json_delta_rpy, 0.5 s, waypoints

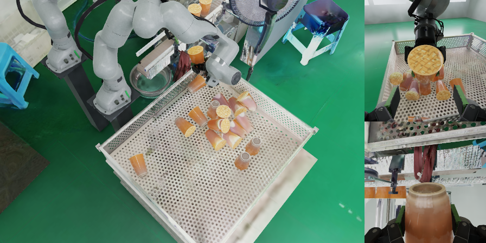R 397 -476 133, 22 84 -50, -97 24 -2, 69. L 423 -361 207, -24 -95 -22, -97 24 2, 88. Camera -459 -1096 1399, 36 30 -88, 65 -76 0

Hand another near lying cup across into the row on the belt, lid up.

{"right": {"position": {"x": 1.0, "y": 23.1, "z": 22.9}, "rotation": {"roll": 2.5, "pitch": 1.3, "yaw": -0.5}, "grip": 0.32}, "left": {"position": {"x": -1.5, "y": -8.2, "z": -2.2}, "rotation": {"roll": 0.1, "pitch": -0.7, "yaw": 0.1}}}
